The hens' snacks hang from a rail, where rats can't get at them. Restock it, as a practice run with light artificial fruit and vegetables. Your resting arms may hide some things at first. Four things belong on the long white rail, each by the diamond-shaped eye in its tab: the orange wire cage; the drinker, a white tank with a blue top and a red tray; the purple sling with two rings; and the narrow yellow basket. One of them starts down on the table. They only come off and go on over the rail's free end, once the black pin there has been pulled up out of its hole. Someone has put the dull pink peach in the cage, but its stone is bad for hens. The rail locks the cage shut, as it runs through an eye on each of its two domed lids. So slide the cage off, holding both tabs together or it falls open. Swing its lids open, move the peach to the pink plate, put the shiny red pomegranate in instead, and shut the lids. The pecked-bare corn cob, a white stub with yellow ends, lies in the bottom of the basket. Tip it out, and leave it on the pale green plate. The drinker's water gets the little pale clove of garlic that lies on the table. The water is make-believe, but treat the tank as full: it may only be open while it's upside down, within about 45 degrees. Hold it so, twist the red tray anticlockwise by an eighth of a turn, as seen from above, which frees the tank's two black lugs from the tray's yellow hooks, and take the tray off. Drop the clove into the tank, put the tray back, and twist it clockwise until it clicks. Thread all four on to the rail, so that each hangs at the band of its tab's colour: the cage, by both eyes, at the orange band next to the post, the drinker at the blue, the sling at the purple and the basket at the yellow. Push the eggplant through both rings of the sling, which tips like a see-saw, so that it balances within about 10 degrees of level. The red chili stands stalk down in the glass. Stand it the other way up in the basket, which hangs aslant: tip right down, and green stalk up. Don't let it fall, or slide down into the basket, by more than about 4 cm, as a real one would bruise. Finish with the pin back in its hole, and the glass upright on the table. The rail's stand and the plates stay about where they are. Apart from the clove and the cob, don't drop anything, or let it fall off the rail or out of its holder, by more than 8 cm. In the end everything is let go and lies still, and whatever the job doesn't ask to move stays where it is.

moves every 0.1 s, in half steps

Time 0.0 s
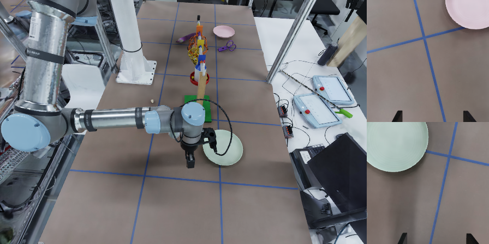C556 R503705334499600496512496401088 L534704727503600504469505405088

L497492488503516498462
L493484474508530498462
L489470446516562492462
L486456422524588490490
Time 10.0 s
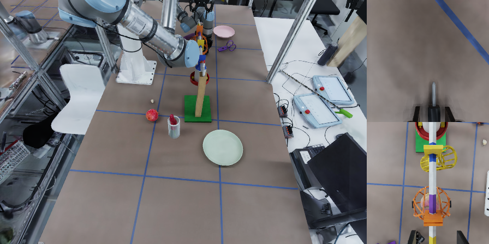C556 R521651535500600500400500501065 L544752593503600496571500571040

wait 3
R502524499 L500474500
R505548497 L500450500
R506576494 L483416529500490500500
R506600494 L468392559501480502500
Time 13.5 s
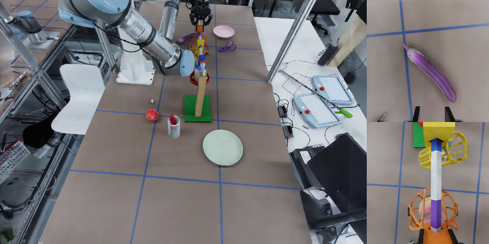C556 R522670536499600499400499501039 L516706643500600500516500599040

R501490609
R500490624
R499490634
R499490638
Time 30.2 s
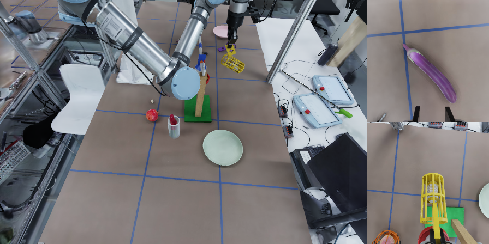C556 R555651462503600500501500400009 L516706643500600500516500599040

R496534292
R495536274500500496491
R494538265500500496491
R494542261500500493491
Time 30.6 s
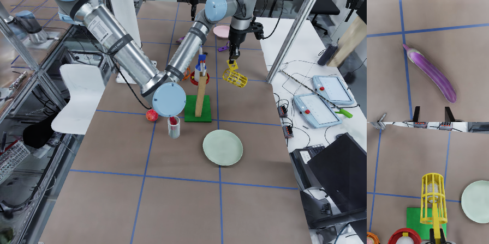C556 R555656436504600500501500400009 L516706643500600500516500599040

R494548261
R497564266
R500582271500500496491
R503606284500500496491
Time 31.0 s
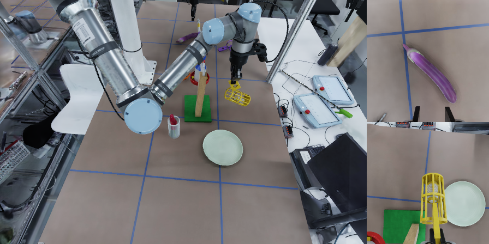C556 R555663408507600500501500400009 L516706643500600500516500599040

R506628293
R510644303500500496491
R511656309501500495491
R497666343501500474491
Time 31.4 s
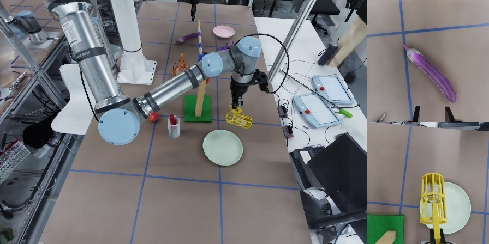C556 R556677386508600500501500400009 L516706643500600500516500599040

R481672376501500455491
R462670418501500432491
R447666455502500415491
R441650480503500405491
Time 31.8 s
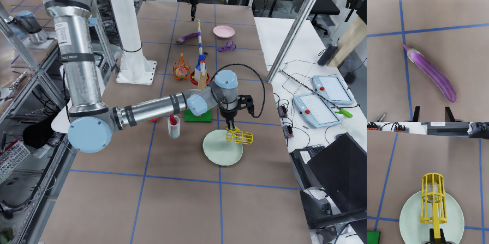C556 R554700371531595499501498400009 L516706643500600500516500599040

R438638493505500399491
R437626500505500396491
R438614505507500395491
R440592506508498402491
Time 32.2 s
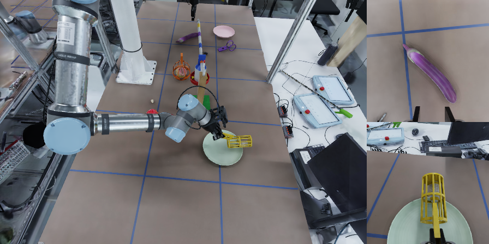C556 R549715370562578498501497400009 L516706643500600500516500599040

R445574505508498409491
R453550503507498419491
R458536500507500426491
R465518500505500434491
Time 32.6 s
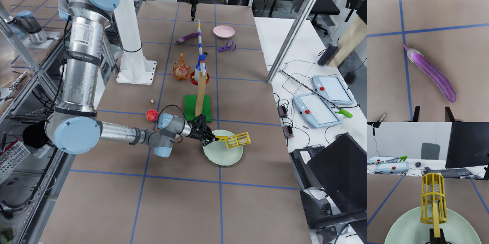C556 R543724370589546501502499400009 L516706643500600500516500599040

R471508499504500441491
R480502502503500458491
R487500501502500473491
R492500502502500485491
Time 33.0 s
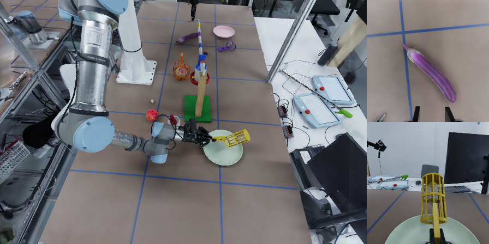C556 R540725370596529501502499400009 L516706643500600500516500599040

R495500503500500493491
R498502504
R498502504
R500486504500500504491
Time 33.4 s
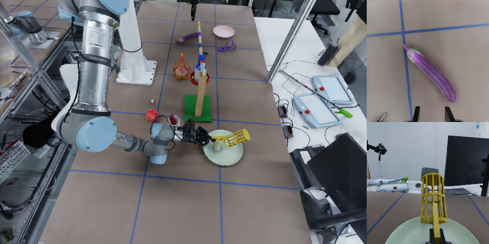C556 R540725370597526501501500400009 L516706643500600500516500599040

R502470503501500509491
R504452502501500513491
R505440497500500516491
R504438495500500516491
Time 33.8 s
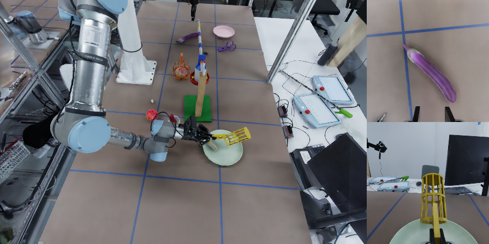C556 R540720371595530502502500400009 L516706643500600500516500599040

R504438495500500516491
R502454496500500512491
R501468497501502509491
R500482496
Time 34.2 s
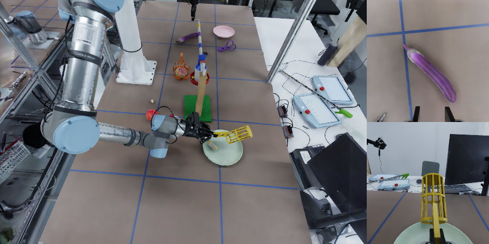C556 R541714371594535502502500400009 L516706643500600500516500599040

R498490497
R500496496
R500498496
hold
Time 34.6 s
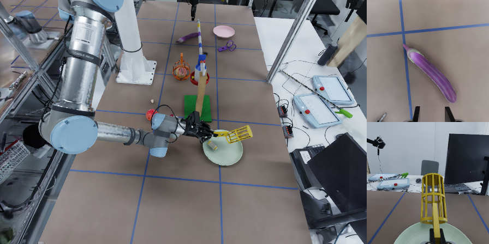C556 R541713371593536501501500400009 L516706643500600500516500599040

hold
hold
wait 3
R496478493488496500491
R493456485479492501491
